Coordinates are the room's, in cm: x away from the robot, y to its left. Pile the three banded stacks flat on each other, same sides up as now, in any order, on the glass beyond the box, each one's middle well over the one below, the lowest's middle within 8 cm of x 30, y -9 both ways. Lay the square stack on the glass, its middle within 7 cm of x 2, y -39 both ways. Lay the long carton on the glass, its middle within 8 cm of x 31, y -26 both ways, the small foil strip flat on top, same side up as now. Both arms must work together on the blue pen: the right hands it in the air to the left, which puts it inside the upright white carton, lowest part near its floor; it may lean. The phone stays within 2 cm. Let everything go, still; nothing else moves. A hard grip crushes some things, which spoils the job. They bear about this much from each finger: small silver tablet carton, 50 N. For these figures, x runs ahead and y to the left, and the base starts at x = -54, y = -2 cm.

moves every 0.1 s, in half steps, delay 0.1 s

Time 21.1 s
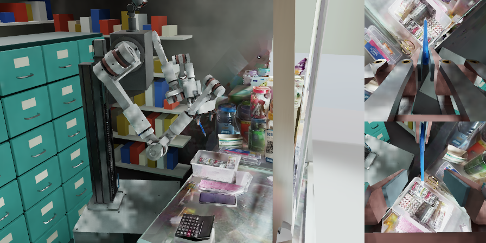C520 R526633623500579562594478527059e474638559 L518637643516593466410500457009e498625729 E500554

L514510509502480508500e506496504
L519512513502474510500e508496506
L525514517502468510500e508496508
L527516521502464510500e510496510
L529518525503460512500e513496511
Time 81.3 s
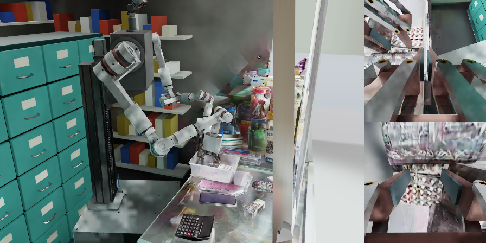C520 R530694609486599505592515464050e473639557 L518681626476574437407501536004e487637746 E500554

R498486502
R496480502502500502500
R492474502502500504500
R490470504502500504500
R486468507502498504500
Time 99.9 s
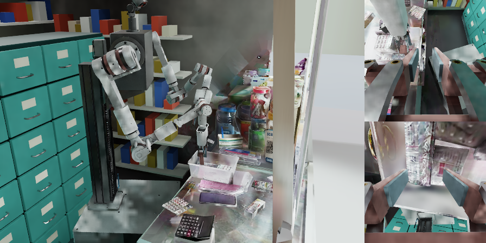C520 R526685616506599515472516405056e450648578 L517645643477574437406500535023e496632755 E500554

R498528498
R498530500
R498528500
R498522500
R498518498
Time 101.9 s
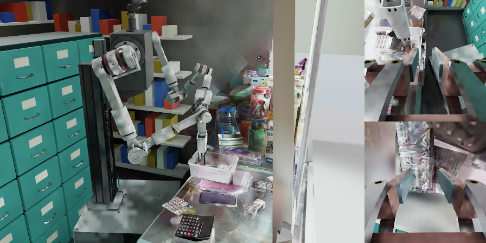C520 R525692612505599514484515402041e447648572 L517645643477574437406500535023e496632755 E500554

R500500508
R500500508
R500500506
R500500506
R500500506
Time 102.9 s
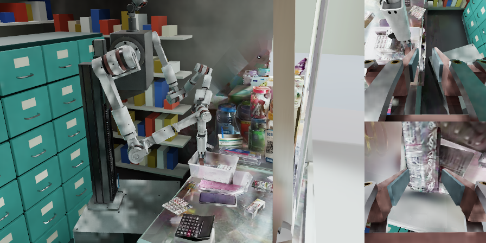C520 R525692615505599515483515403055e447648574 L517645643477574437406500535023e496632755 E500554

R500500504
R500500504
R500502506
R500502506
R500500504
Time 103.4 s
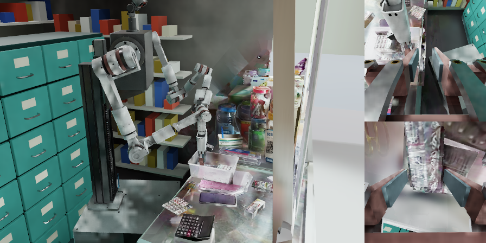C520 R525692616506599515482515403059e447648575 L517645643477574437406500535023e496632755 E500554

hold
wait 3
R496508500502498504500
R492516498502494508500
R494514496500494506500
R500510498496498502500
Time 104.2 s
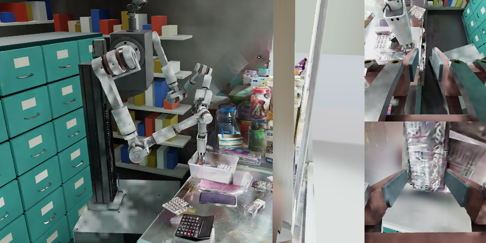C520 R524694617502599516484516403059e448648576 L517645643477574437406500535023e496632755 E500554

R500506500494500500495
R500500502496500500495
R500498504498500500488
R502496504498500500491
R500498502498500500488
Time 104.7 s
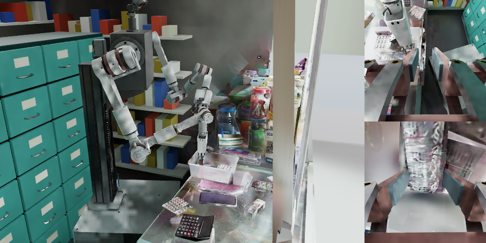C520 R524695617501599512484512402049e449648576 L517645643477574437406500535023e496632755 E500554

R500500502500500500488
R500500500500500500488
R500500500500500500489
R500500500500500500491
R500500500500500500494
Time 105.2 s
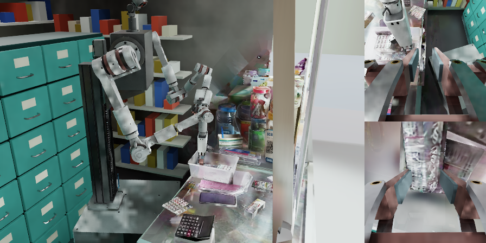C520 R524695617501599512484512402044e449648576 L517645643477574437406500535023e496632755 E500554

R500500500500500500494
R500492500500500500504
R500484500
R502462500
R502442500
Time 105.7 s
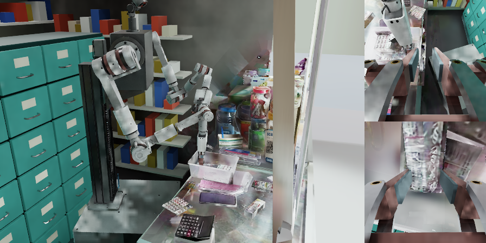C520 R524693617500599511484511402044e451648577 L517645643477574437406500535023e496632755 E500554

R504418500
R502400498
R504392500
R506392502
R506398502
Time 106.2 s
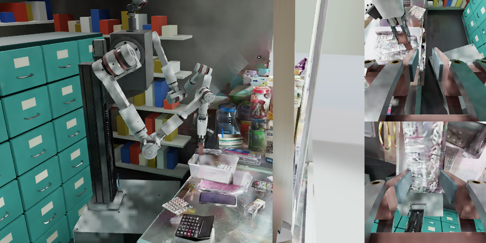C520 R523672616500599511484511402044e461645579 L517645643477574437406500535023e496632755 E500554

R506402502
R506444502
R506482502
hold
hold
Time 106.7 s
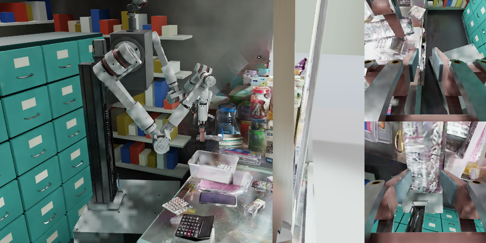C520 R524653617501599512484512402044e474639583 L517645643477574437406500535023e496632755 E500554

hold
R508504498e502498498
R532510493498502500500e512494494
R559516485498504500500e526488489
R585524476498506500500e537482482
R607530465498508500500e545476476
R620536453498510502500e553470474
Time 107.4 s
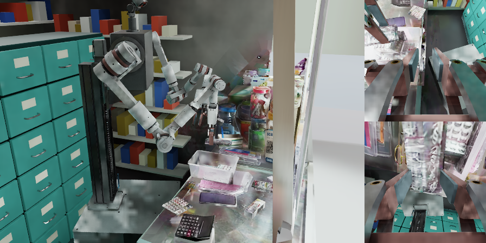C520 R539658614501599511481511402044e479637580 L517645643477574437406500535023e496632755 E500554

R626540443498512502500e557464472
R627544435498512500500e557460470
R623544427496512500500e557456468
R613542421496512502500e557454470
R601540422498512500500e553454470
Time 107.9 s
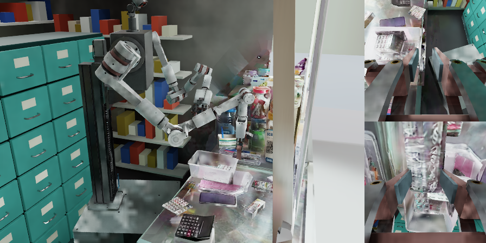C520 R572670597502600508470508405044e493627573 L517645643477574437406500535023e496632755 E500554

R587536424498512500500e545456472
R569532429498510500500e539460476
R554524442500508500500e531466481
R536520458e523474485
R521510475e514484491
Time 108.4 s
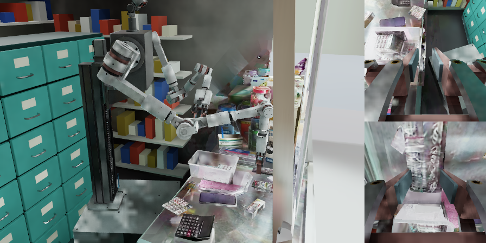C520 R591680580502600507462507408044e504617567 L517645643477574437406500535023e496632755 E500554

R508502490e506494496
hold
hold
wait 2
R500512502498502500500
R500524502
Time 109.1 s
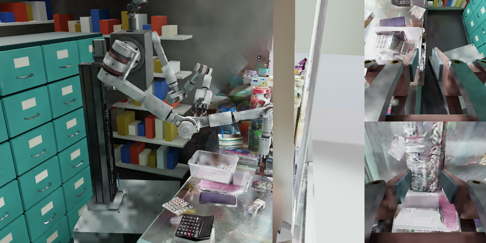C520 R593681577502600507461507408044e505616566 L517645643477574437406500535023e496632755 E500554

R500528502
R500528500
R498522500
R498522500
R500526502
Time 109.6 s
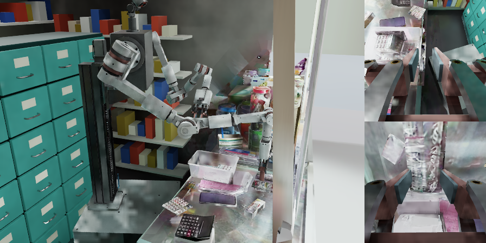C520 R593686577503600506460507408044e505616566 L517645643477574437406500535023e496632755 E500554

R498528502
R498528502
R498522500
R500514500
R500512500
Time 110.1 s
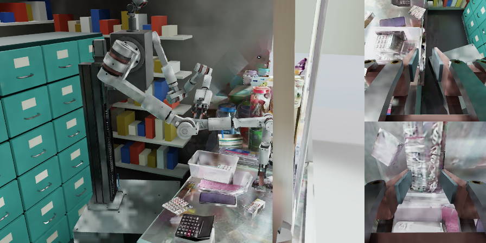C520 R593692577503600506460507409044e504617566 L517645643477574437406500535023e496632755 E500554

R500510500
R500508500
R500504500
hold
R498502500500500500518
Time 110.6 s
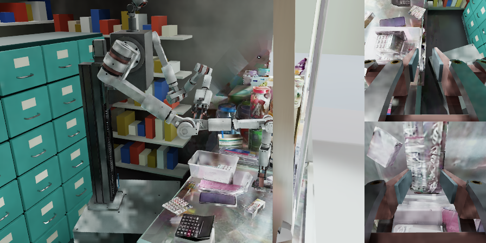C520 R593694577503600506460507409044e504617567 L517645643477574437406500535023e496632755 E500554

R498502500500500500518
R500500500500500500513
hold
hold
hold
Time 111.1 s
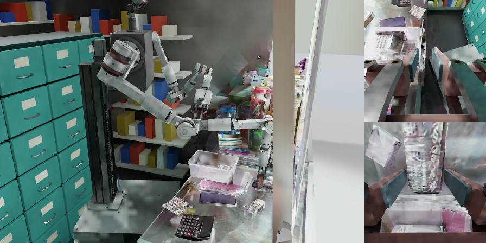C520 R593695577502600507460507409060e504617567 L517645643477574437406500535023e496632755 E500554

hold
R500488500
R500476500
R502446500
R502422500
R504410500
R502410500e514482509
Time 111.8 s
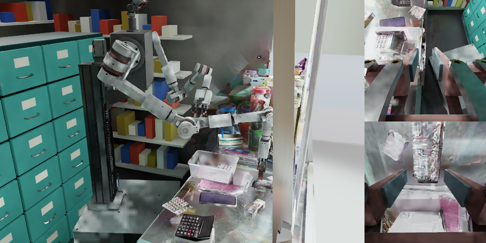C520 R592683578501600506461506408060e505616567 L517645643477574437406500535023e496632755 E500554

R504410500e518480509
R504410502
R504448500
R504486500
hold
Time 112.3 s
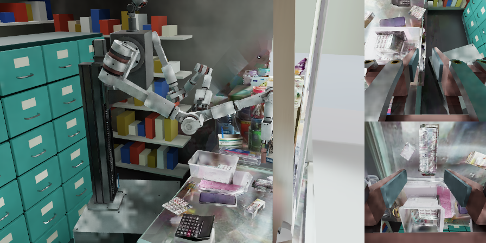C520 R593663577503600506461507408060e509611567 L517645643477574437406500535023e496632755 E500554

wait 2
R496502504e496506502
R483508513e486518505
R463518526498498500500e470538507
R444524538498494498500e454554512
R424528551500492498500e439566515
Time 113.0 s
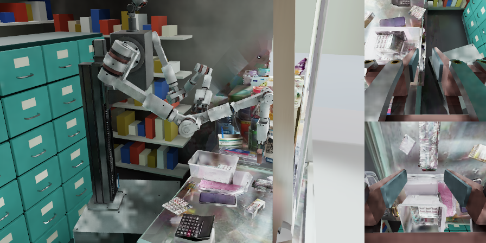C520 R588665581503600506462506408060e504616568 L517645643477574437406500535023e496632755 E500554

R404530560502492498500e427570517
R389528569502490498500e417572520
R377524573502490498500e409570522
R369518574504488498500e405564522
R365512572504488500500e403556520
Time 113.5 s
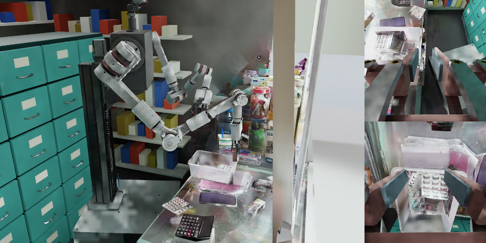C520 R560671598505600507470509405060e484634573 L517645643477574437406500535023e496632755 E500554

R367506566504490500500e407548520
R378500557506490498500e413538518
R396496546506490498500e426530513
R421496533504494500500e446520510
R453498520e468510507
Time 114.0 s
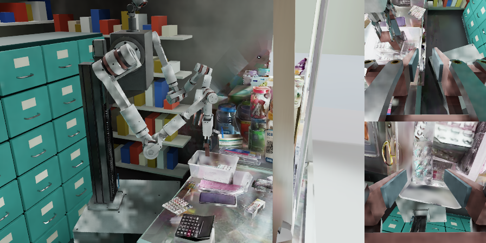C520 R530671613505599512479513403060e463644577 L517645643477574437406500535023e496632755 E500554

R482500507e488504503
hold
hold
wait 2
R498510502500498500494
R498522502500498500494
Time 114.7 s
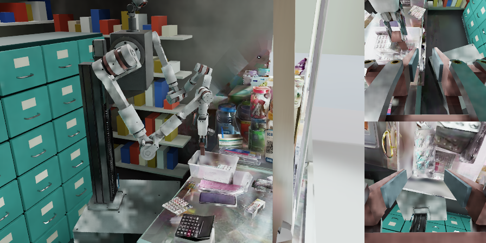C520 R526671615505599513479514403060e459645578 L517645643477574437406500535023e496632755 E500554

R498528500500500500488
R498530500500500500488
R496528502500498500488
R496528502500498500488
R498528500500500502488
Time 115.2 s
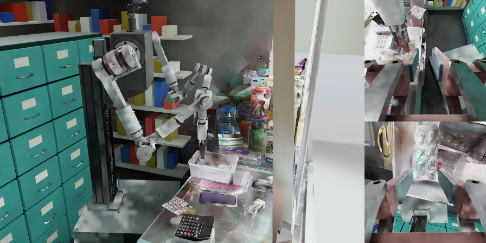C520 R526678616506599514480514403041e455647577 L517645643477574437406500535023e496632755 E500554

R498530500500500502488
R500528500500500500488
R498528500500500500488
R498530500500500500488
R498530500500500500489
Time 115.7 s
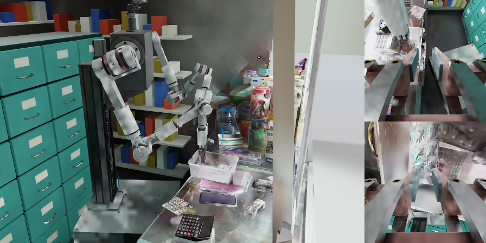C520 R526685616505599514480515403019e451648576 L517645643477574437406500535023e496632755 E500554

R498528500500500500491
R500526500500500500494
R500522500
R498522500
R498516500
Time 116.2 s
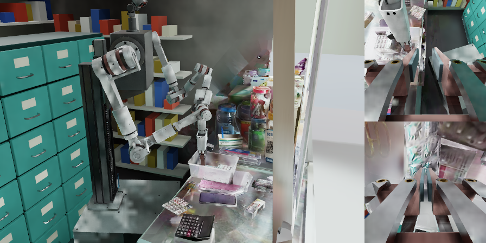C520 R526692616506599514480515403004e448648575 L517645643477574437406500535023e496632755 E500554

R498512498
R500508500
R502504504500502502500
R502502510500508502500
R505500514500510500500
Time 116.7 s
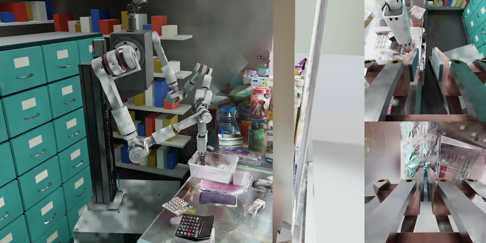C520 R526694616505599514478514403004e447648576 L517645643477574437406500535023e496632755 E500554

R505500516500510502500
R503500516500510502500
R505500516500510502500
R503500516502510502500
R502500510502506500500
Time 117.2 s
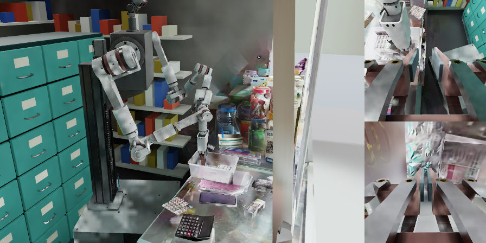C520 R527694620505599513469514406004e448648580 L517645643477574437406500535023e496632755 E500554

R500500502
R498492498
R498486498
R500460492
R501434486
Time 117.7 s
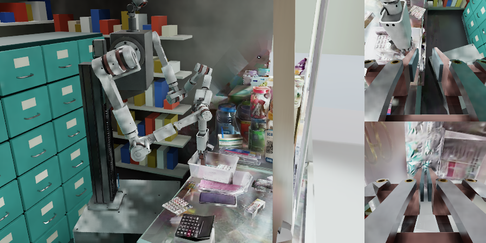C520 R526692620504599513467514406004e449648581 L517645643477574437406500535023e496632755 E500554

R501414480
R497402476
R497404474
R497410474
R499450486
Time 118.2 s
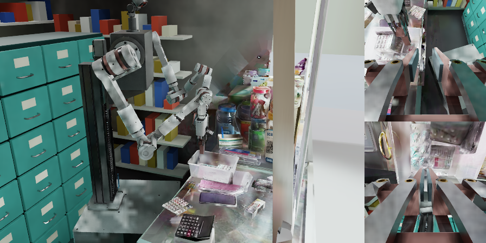C520 R524670614504599513467514406004e458646580 L517645643477574437406500535023e496632755 E500554

R504486498
hold
hold
R494498490500500500514
R485494481500500500514
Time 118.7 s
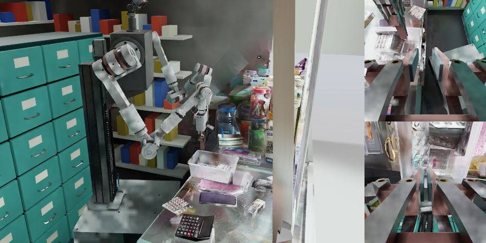C520 R524665613505599514467515407006e461645580 L517645643477574437406500535023e496632755 E500554

R483492477500500500510
R489496482
R489496482500500500524
R485494479500500500524
R483492477498500500516
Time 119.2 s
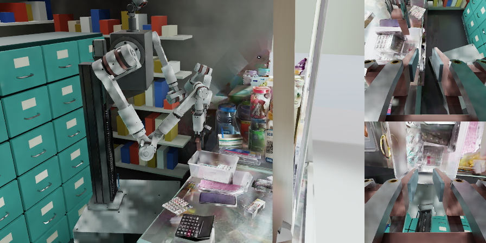C520 R520663608505599514467515407031e460645577 L517645643477574437406500535023e496632755 E500554

R483492479
R485492479
R489496484
R489494484500500500520
R485488483500500500520
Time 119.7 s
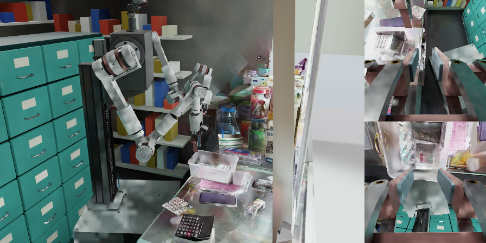C520 R516661603505599513467514407043e458646574 L517645643477574437406500535023e496632755 E500554

R485486481500500500514
R485486481e499500476
R485488481e499500474
R485488479
R487488481
